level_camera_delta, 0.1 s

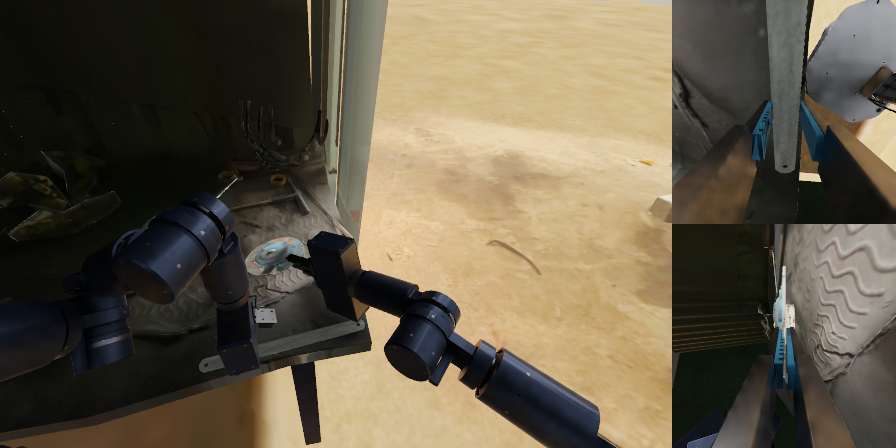R -85 484 443, -77 27 58, 22 96 -17, 3. L -149 538 280, -1 100 0, 28 1 -96, 25. Base. Head 14 41. Camera 563, 0 66 76, 100 0 0

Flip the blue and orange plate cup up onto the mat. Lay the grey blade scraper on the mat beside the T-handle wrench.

R506496516502501503497 L463487496500502500475 E500499
